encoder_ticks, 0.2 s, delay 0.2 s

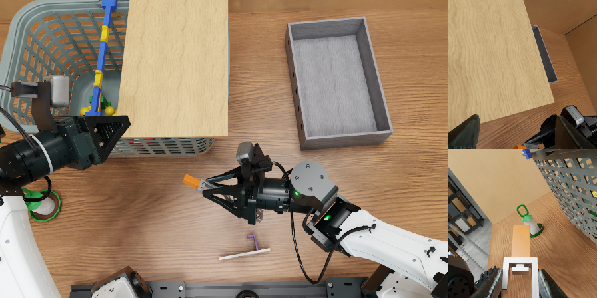R joints 46 78 25 47 -36 26, 191 81 220, 15 99 -9, 85 -17 -49, 24. L joints 27 69 84 -79 59 16, 259 221 368, 59 -66 -47, -30 -71 63, 53. Camera 21 35 895, 34 3 -94, -2 -100 -4
2566,2934,2332,2577,1634,2339,24,2357,2828,3002,1150,2715,2233,53

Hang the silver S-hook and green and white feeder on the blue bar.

2541,2965,2460,2746,1661,2832,0,2324,2940,3103,1103,2973,2156,54
